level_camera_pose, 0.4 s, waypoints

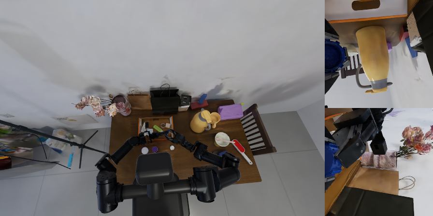R 27 1147 287, -81 17 57, 57 -1 82, 52. L 15 1144 291, 95 13 28, 18 -97 -14, 54. Camera 1308, -1 91 42, 100 2 0
R507787322419517557557499582052 L504786323595513528518403486054

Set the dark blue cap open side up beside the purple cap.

R507787322419516556557499582047 L504786323595514528518403485047
